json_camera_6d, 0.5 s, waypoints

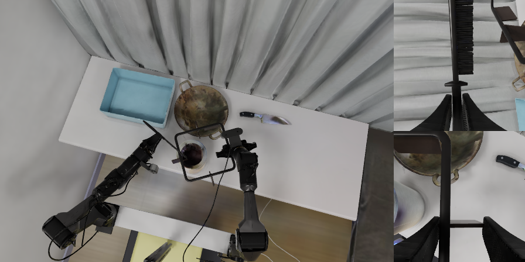R 146 59 1286, -11 -18 98, 97 -25 6, 46. L -146 22 1195, 66 -72 22, -3 26 96, 11. Camera 1484, 0 -27 -96
{"right": {"position": [0.146, 0.059, 1.286], "rotation": [-0.236, -0.949, -0.207, 0.965, -0.254, 0.065], "gripper": 0.046}, "left": {"position": [-0.146, 0.022, 1.195], "rotation": [0.749, 0.645, -0.153, -0.031, 0.265, 0.964], "gripper": 0.011}}

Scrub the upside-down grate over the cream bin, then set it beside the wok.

{"right": {"position": [0.139, 0.042, 1.261], "rotation": [-0.198, -0.934, -0.297, 0.970, -0.230, 0.075], "gripper": 0.000}, "left": {"position": [-0.136, 0.018, 1.202], "rotation": [0.742, 0.652, -0.157, -0.022, 0.257, 0.966], "gripper": 0.000}}
